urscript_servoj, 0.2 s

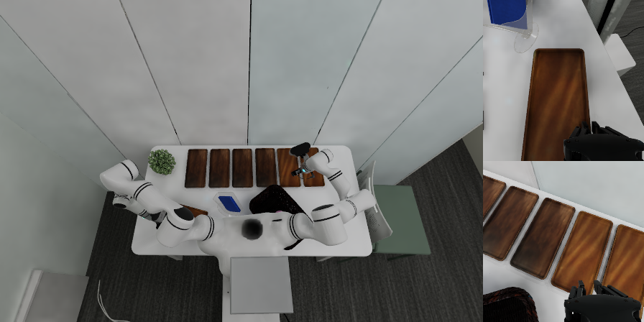R joints 25 89 -103 -98 -131 -87 189, 360 -252 115, 26 12 -96, 40 -92 0, 17. L joints -53 -56 54 -78 139 43 17, 114 398 61, -10 -33 -94, -96 28 1, 6. Camera -186 23 1305, 46 1 -89, -1 -100 -2
servoj([0.4381, 1.5505, -1.8002, -1.7173, -2.2847, -1.5109, 3.2930]) # right
rq_move(185) # right
servoj([-0.9194, -0.9794, 0.9387, -1.3601, 2.4298, 0.7485, 0.2883]) # left
rq_move(231) # left

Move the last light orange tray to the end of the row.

servoj([0.4464, 1.5029, -1.7897, -1.8199, -2.1984, -1.5698, 3.2357]) # right
rq_move(183) # right
servoj([-1.0600, -0.8470, 1.0225, -1.4769, 2.4933, 0.7884, 0.2613]) # left
rq_move(255) # left
